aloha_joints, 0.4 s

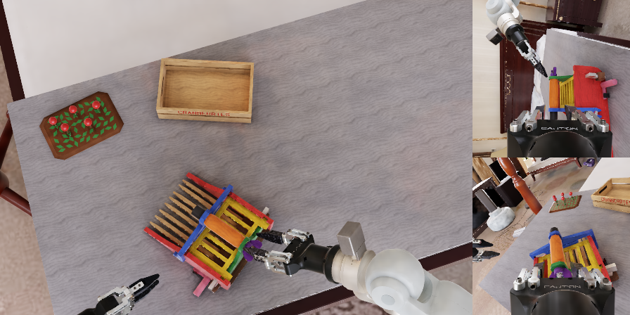R joints -68 32 22 133 87 -42 10, 393 -80 240, 50 69 -53, 53 -73 -44, 47. L joints -48 -3 111 -117 35 -30 -24, 367 124 250, 36 -91 -22, -14 18 -97, 35. Camera 164 15 1458, 32 -8 -95, -25 -97 0
[-0.841, -0.059, 1.941, -2.034, 0.604, -0.516, -0.415, 0.35, -1.180, 0.551, 0.381, 2.317, 1.515, -0.735, 0.172, 0.46]

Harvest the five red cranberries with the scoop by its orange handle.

[-0.841, -0.058, 1.940, -2.036, 0.604, -0.520, -0.414, 0.35, -0.365, 0.365, -0.359, 2.048, 1.896, -0.743, 0.054, 0.45]
